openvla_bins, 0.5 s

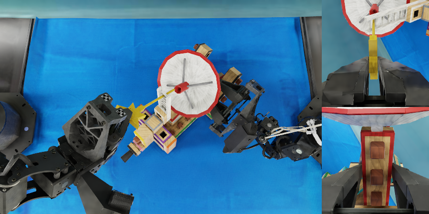R 122 -48 690, -71 -67 23, 48 -70 -54, 31. L -58 20 479, 56 -34 75, -44 65 62, 8. Camera 791, -2 -30 -95

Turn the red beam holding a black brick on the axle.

129 126 128 128 128 130 0 129 126 128 125 126 128 0
